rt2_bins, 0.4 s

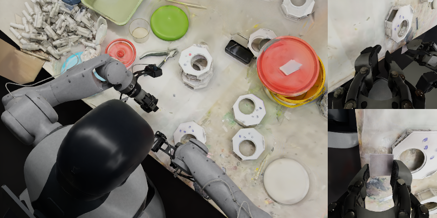R 256 -92 73, -3 20 -98, 99 17 0, 40. L 315 86 106, 15 -68 -72, 7 -72 69, 6. Camera 96 -185 1858, 13 14 -98, 71 -70 0

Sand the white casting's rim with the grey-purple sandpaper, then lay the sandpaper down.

0 142 130 127 128 127 48 184 131 118 124 127 127 130 240
